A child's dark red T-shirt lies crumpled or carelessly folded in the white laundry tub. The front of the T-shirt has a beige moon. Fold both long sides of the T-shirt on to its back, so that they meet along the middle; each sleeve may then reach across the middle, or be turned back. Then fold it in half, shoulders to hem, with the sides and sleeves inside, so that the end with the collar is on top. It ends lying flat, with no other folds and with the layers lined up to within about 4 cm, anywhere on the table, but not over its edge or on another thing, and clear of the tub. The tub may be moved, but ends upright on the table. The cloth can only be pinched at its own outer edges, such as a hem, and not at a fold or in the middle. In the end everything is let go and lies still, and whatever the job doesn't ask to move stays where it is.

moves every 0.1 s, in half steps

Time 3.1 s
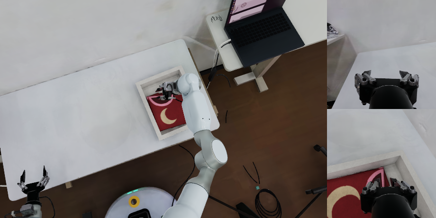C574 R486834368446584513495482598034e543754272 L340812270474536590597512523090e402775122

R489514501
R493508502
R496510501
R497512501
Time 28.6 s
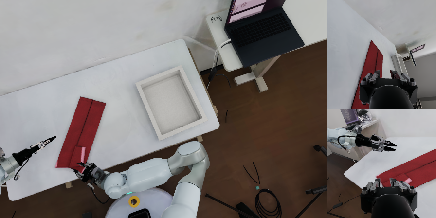C574 R385819270421552531551530581032e530760272 L359814305569536563553416491035e326740182

R447584476480508508500 L469460437513488532500
R465590490493502502500 L463464435512488534500e469418397
R483552501 L460464436510486533500e480416404
R493522496 L461468434507486534500
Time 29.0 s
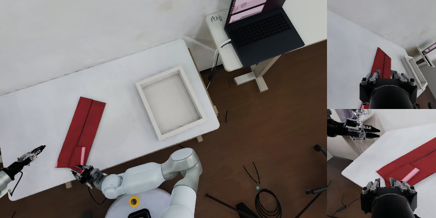C574 R380832268420552530552535578032e524768267 L349808293551546573573432492035e321726163

R495500496 L484478461506492519500
R496498499 L505490485
R496498499 L508498501
hold
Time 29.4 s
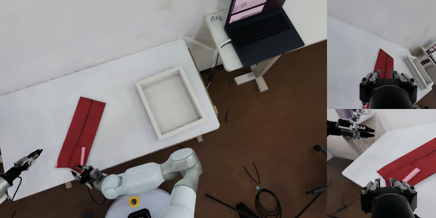C574 R380832268420552530552535578032e524768267 L348806289547547575577436492035e320721157

hold
hold
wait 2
R501526498498492499500
R502552494499484497500
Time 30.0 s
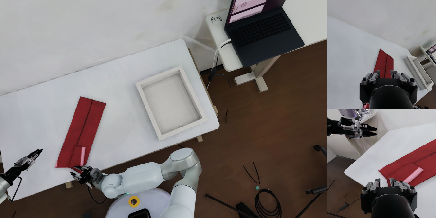C574 R379834266419552526548536580032e523768267 L348806290547547575577436492035e320721157

R508548503499490496500
R507528504
R502512501500500500467
R500510500500500500468
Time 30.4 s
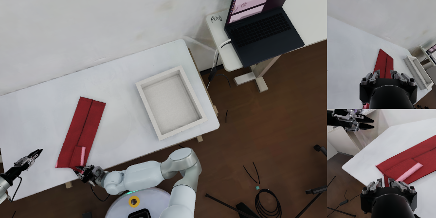C574 R380839267419553524547536581021e523768267 L348806290547547575577436492035e320721157

R501508498500500500479
R501506498500500500490
R501506496500500500490
R501504496500500500490
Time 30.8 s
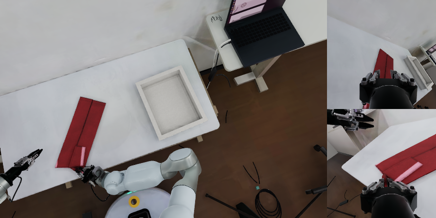C574 R380840267418553524547536581011e523768267 L348806290547547575577436492035e320721157

hold
hold
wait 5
R500502500500500500509
R500506500
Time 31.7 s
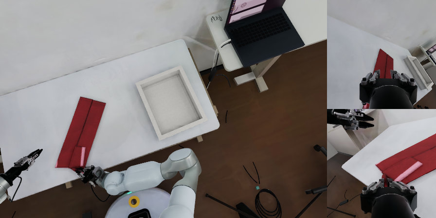C574 R380841267418553524547536581011e523768267 L348806290547547575577436492035e320721157

R500506500
hold
hold
hold
R460484506489516502500
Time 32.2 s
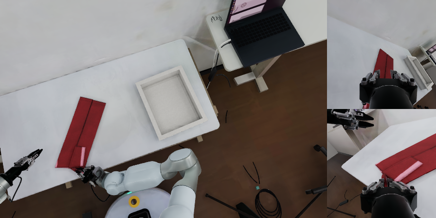C574 R379841267419553525549537579011e522769267 L348806290547547575577436492035e320721157

R420466513477532507500
R434432526480526508500
R469408540492512506500
R506398563492506506500e533480515
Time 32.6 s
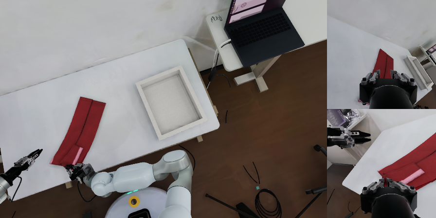C574 R370829272421554530557547567011e516771266 L348806290547547575577436492035e320721157

R521398570489504509500e552476515
R533406579484504509500
R538414581482502509500
R541418596484504511500
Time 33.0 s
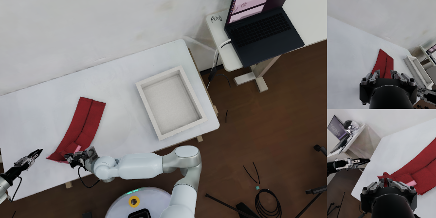C574 R375812285418552523555559560011e526765269 L348806290547547575577436492035e320721157

R544428601484504509500
R548446609482504509500e549472506
R549454616482504511500e542478501
R554474620482506509500
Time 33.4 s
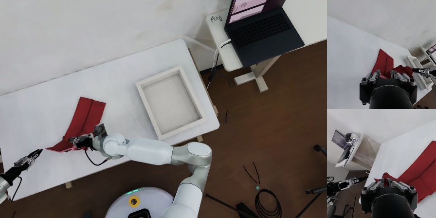C574 R383802303414549516550570551011e534759271 L348806290547547575577436492035e320721157

R555486618482506509500
R553498617482506509500
R555510618483506507500
R552524615485506506500
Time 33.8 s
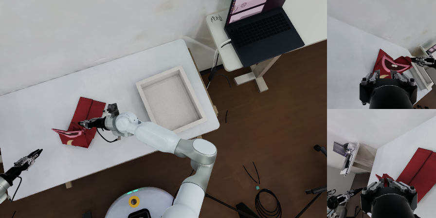C574 R392803323412546511546579540011e536756273 L348806290547547575577436492035e320721157

R549532612487506506500
R544546601490504505500
R539554596492502504500e459482528
R536566588492502504500e445482532
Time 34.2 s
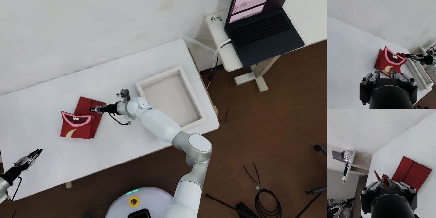C574 R401813342410542509543584533011e530754277 L348806290547547575577436492035e320721157

R535574584493502502500
R532576580
R528572579
R512540551501502498525
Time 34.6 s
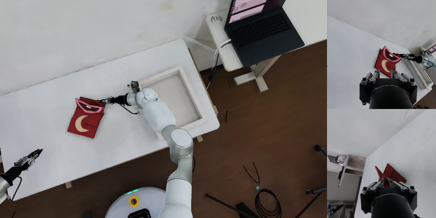C574 R409828357410542508543585530014e515753281 L348806290547547575577436492035e320721157

R495512520501502498525
R489494501500500500519
R497496501500500500505
R497494501
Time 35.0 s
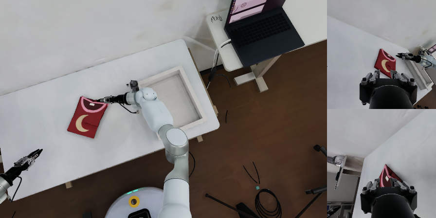C574 R408828358410543508543585530035e511753282 L348806290547547575577436492035e320721157

R499494502
hold
hold
hold
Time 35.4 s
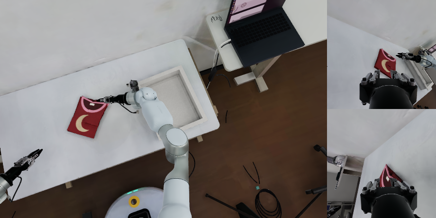C574 R408828358410543508543585530035e510753282 L348806290547547575577436492035e320721157

hold
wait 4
R516496533508500496500
R530492567515500492500
R537454565522500491500
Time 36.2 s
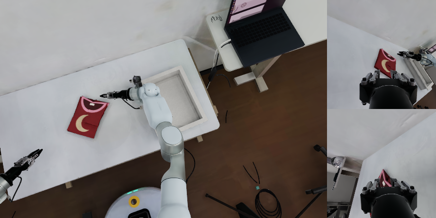C574 R413826366411545511546581536035e509750283 L348806290547547575577436492035e320721157

R529418539525500489500
R538386519524500491500
R555382519525502489500
R533422507516500495500
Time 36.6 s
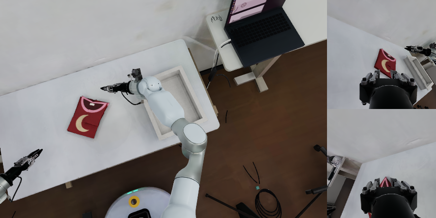C574 R418807370415549519551571548035e527742285 L348806290547547575577436492035e320721157

R516468503506500500500
R504504499e503492503
R499504497e499492504
hold
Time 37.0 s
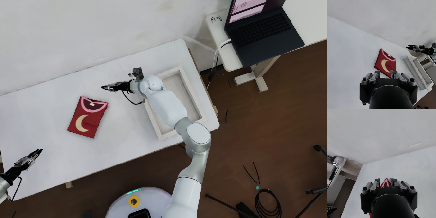C574 R419806370415549519551571549035e530740285 L348806290547547575577436492035e320721157

hold
hold
hold
hold
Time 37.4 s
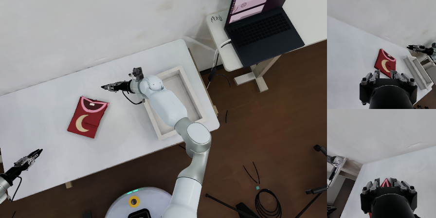C574 R419806370415549520552570549035e530740285 L348806290547547575577436492035e320721157

hold
hold
hold
hold
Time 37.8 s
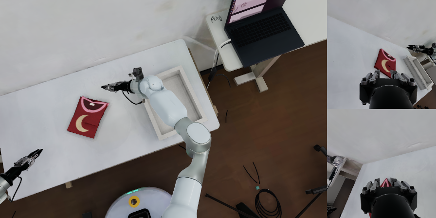C574 R419806370415549520552570549035e530740285 L348806290547547575577436492035e320721157

hold
hold
hold
hold
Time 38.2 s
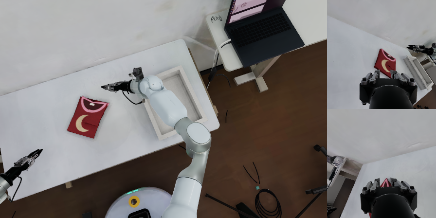C574 R419806370415549520552571549035e530740285 L348806290547547575577436492035e320721157

hold
hold
hold
hold
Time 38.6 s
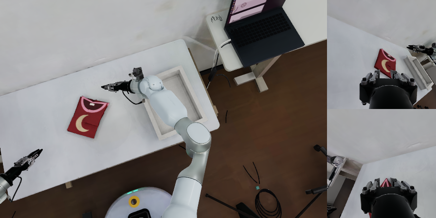C574 R419806370415549520552571549035e530740285 L348806290547547575577436492035e320721157

done
